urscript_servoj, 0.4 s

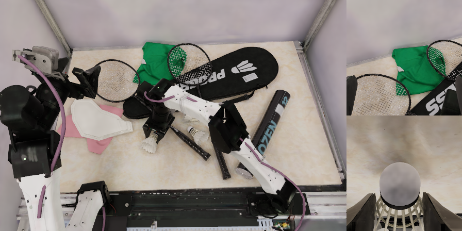R joints 52 146 134 -75 -13 78, 243 133 44, -18 18 -97, -43 -90 -9, 37. L joints 9 44 75 -25 25 0, 256 271 471, 96 -29 8, -28 -96 -3, 86. Camera -158 20 953, 48 3 -88, 0 -100 -4
servoj([0.9118, 2.5549, 2.3472, -1.3109, -0.2306, 1.3577]) # right
rq_move(146) # right
servoj([0.1484, 0.7759, 1.3165, -0.4380, 0.4434, -0.0054]) # left
rq_move(3) # left

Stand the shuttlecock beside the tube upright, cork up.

servoj([1.0223, 2.3689, 2.1713, -1.0987, 0.1371, 1.3395]) # right
rq_move(160) # right
rq_move(1) # left
